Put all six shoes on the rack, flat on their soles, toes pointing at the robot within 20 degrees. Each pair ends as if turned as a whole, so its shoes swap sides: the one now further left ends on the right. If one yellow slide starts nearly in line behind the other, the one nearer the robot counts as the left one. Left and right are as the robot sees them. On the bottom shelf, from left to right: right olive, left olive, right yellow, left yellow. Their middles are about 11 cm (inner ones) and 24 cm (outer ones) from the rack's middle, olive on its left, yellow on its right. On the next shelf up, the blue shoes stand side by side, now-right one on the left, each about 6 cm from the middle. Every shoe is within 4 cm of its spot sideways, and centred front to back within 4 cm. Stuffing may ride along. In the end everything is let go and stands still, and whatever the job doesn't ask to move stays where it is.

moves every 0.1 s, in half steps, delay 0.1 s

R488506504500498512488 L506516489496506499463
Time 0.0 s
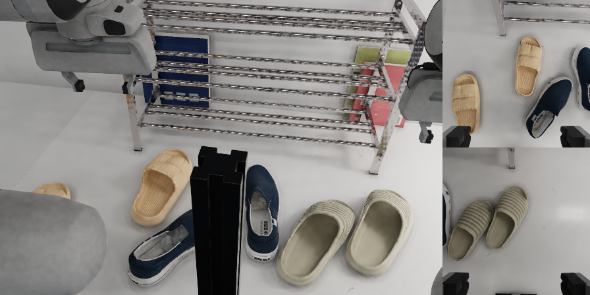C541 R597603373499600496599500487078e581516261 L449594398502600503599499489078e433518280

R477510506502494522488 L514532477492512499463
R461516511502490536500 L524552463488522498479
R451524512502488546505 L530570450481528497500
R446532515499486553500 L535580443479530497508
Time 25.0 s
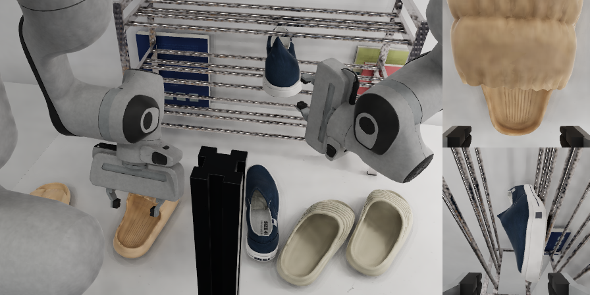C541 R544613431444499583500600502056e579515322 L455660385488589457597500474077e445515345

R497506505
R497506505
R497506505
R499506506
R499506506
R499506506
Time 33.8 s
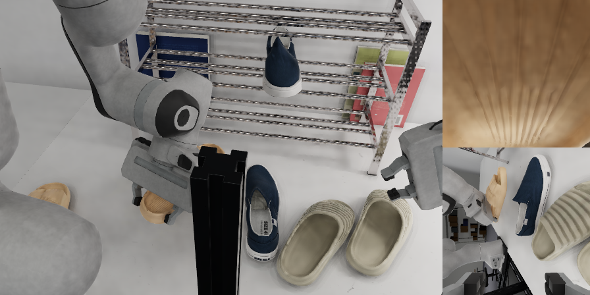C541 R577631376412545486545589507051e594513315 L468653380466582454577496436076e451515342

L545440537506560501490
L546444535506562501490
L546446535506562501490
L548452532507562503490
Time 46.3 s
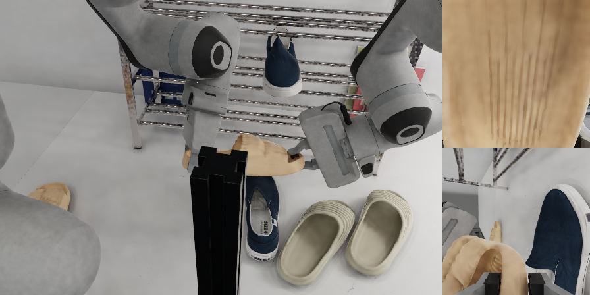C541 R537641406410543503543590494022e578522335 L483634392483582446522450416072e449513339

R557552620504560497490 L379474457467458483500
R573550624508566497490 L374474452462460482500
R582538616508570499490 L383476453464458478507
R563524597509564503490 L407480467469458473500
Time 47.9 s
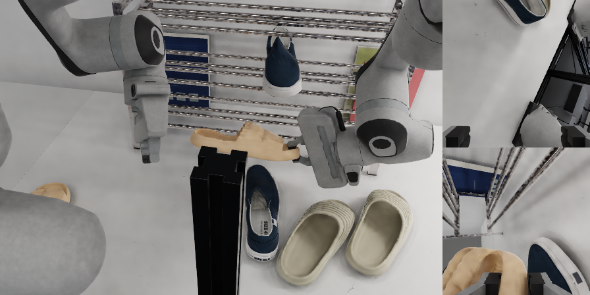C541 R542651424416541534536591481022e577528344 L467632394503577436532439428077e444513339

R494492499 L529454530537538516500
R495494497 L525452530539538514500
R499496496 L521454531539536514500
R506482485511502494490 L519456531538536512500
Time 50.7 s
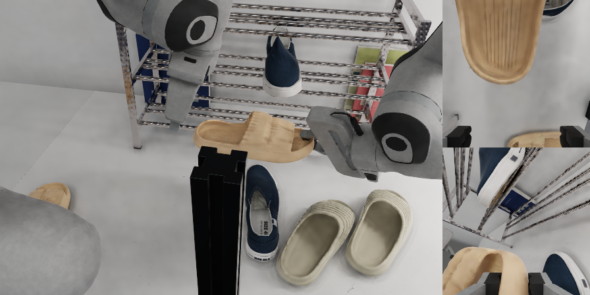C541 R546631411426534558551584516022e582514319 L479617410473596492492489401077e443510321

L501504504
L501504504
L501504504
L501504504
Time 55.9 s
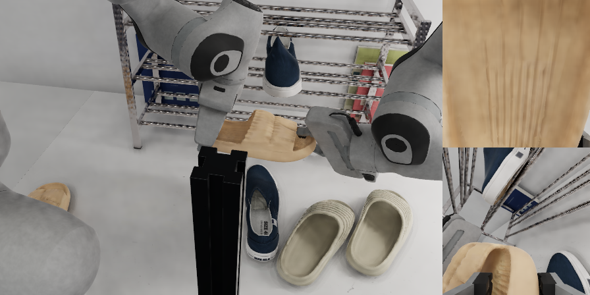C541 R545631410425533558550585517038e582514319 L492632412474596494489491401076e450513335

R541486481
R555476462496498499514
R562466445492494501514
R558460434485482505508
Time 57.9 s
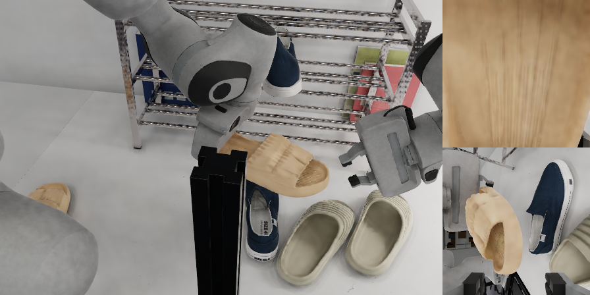C541 R559628380412547490547588507051e590511310 L500634404478597508454497411076e450511329

R493478483496496503500 L503488483504510497490
R494478489 L498488486504506497490
R494478491 L494490487502506498490
R495478493 L492490489
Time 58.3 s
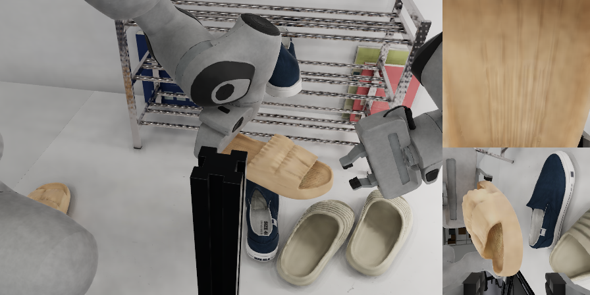C541 R559628379413547487547588506051e590511309 L501633404478597509452498412076e450511329

R495478493 L490492488
R495478493 L490492488
R497480494 L492492489
R497484494 L492492491
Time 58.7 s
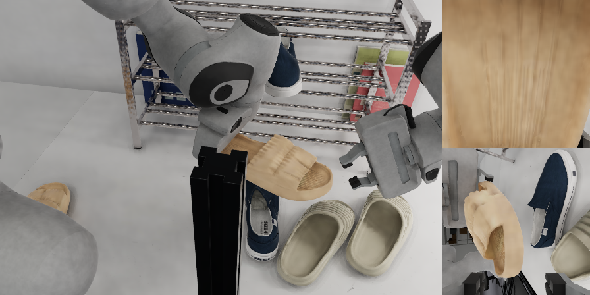C541 R559626379412546487546589506051e590511309 L501633403479597510450498413076e449511328

R499492494 L497494494
R499498492
R498504490
R499506492 L504504501
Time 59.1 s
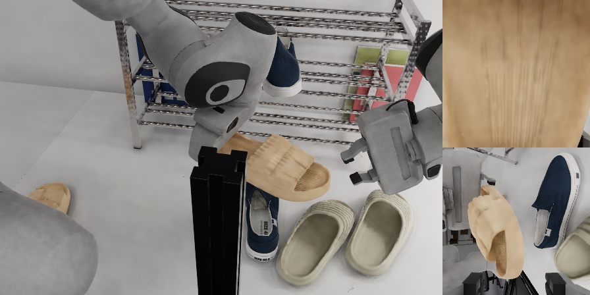C541 R559624379412546488545589506051e591511307 L500631402479597511450499413076e448511325

R497506496 L505504503
L505504503
L503504504
R501502504 L503504504
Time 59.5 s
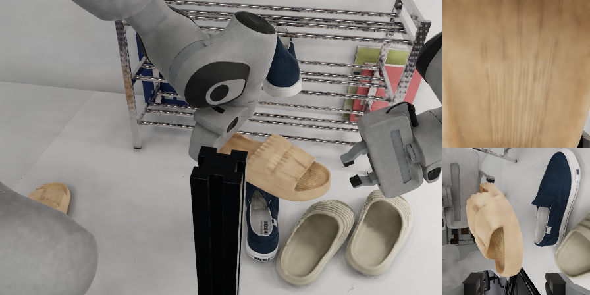C541 R558625378412546487545589506051e591511306 L500632402479597511450499413076e448511325

R501502504 L503504504
R501502504 L503504504
R501502504 L503504504
R501502504 L503504504
R501502504 L503504504
R501502504 L503504504
L503502504
L503500504
L503500504
L503498504
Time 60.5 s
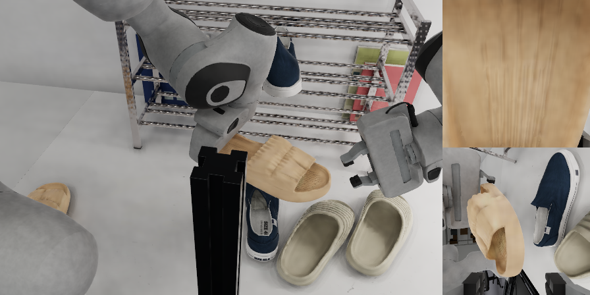C541 R559625378412546487546589506051e590511306 L500632402479597510450499413076e449511326

hold
hold
hold
hold
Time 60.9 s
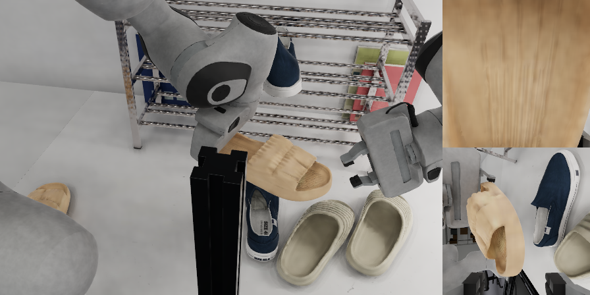C541 R559625378412546487546589506051e590511306 L501632402480597510450499413076e449511326

hold
R486508502
R474516502502502500500
R464522502
R459528497
R460530492500500500500
R470528491
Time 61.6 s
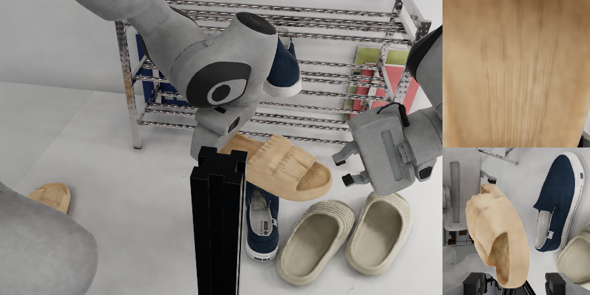C541 R554626379412547489546588508051e589511307 L501632402480597510450499413076e449511326

R476526492
R479524493
R479524493
R481524493
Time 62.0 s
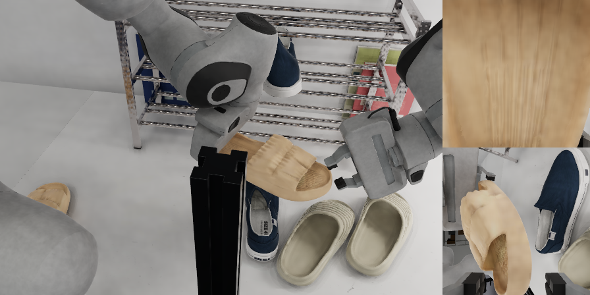C541 R551627379412547489546588508051e589511308 L500632402480597510450499413076e449511326

R479524493
R477524494
R481522493
R485520492
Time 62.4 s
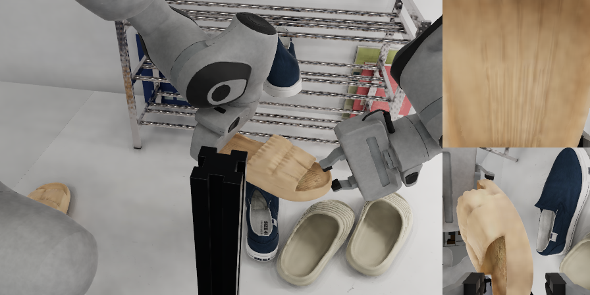C541 R549629379412547489546588508051e588511309 L500632402479597510450498413076e449511326

R491518493
R493516493
R493514495
R495512495
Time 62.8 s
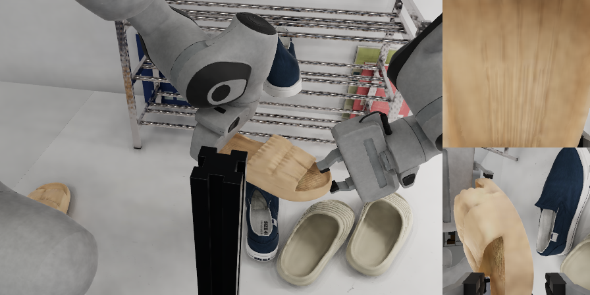C541 R549630378412547489546588508051e588511310 L500632402479597510450498413076e449511326

R497510496
R500504498500502500460
R502500500500502500460
R502498502500502502464
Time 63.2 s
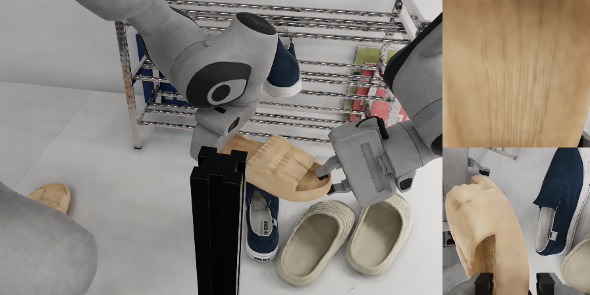C541 R548631378412547489546588507024e587512311 L500632402479597510450498413076e449511326

R502496502502500502477
R502496502502500502477
R502496502502500500477
R502496500
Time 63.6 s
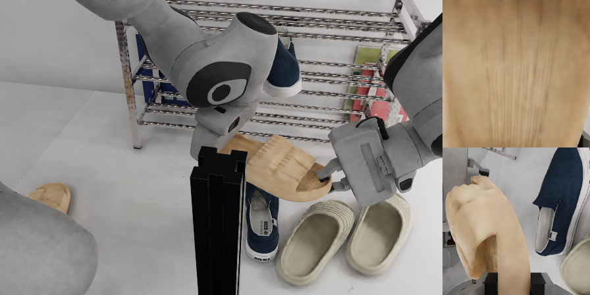C541 R548631378412547489546588507023e587512311 L501632402479597510450499413076e449511326

R502496500
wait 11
L498502498500500500514
hold
hold
hold
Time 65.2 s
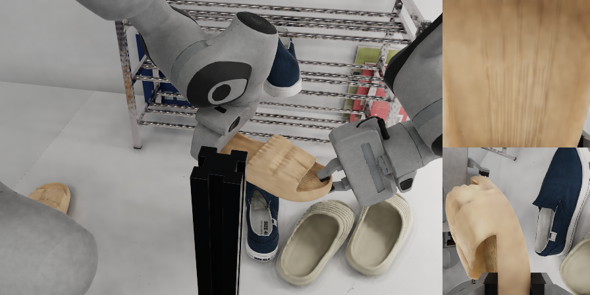C541 R548631378412547489546588509023e587512311 L500632402479597510450498413077e449511326

hold
R499500496
R499504496
R500506498
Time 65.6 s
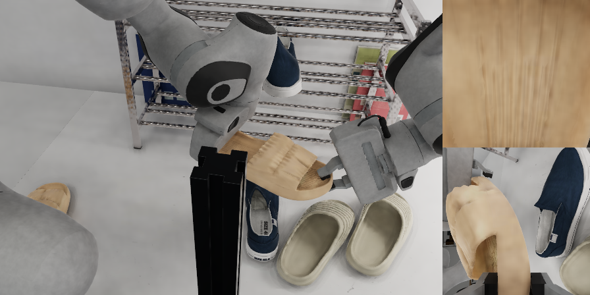C541 R548630378412547490546588510023e588511309 L500632402479597510450498413077e449511326

R500504500
hold
hold
hold
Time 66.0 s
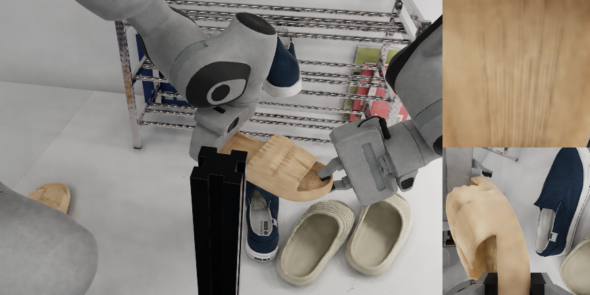C541 R548630378412547490546588509023e588511309 L500632402479597510450498413077e449511326

hold
hold
hold
hold
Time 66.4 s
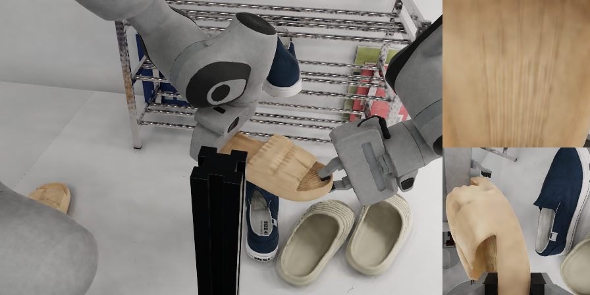C541 R548630378412547490547588508023e588511309 L500632402479597510450498413077e449511326

hold
hold
hold
hold
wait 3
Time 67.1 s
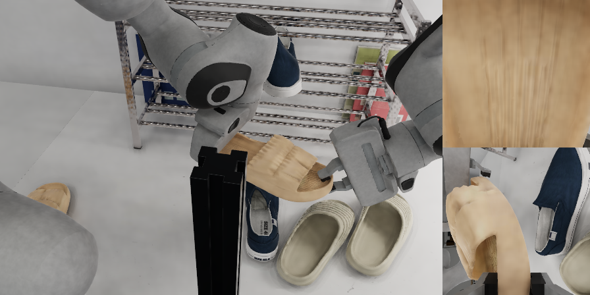C541 R548631378412547489546588508023e587511310 L500632402480597510450499413077e449511326

hold
hold
hold
hold
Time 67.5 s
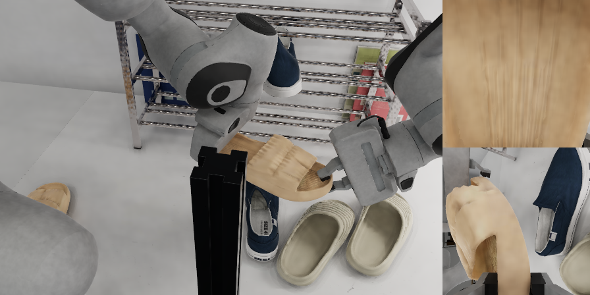C541 R548631378412547489546588508023e587512311 L500632402480597510450499413077e448511325

hold
L483476509
L466452518
L450446515492488503500
L438446506485478505500
L440462492474468504500
L446480483468462505500
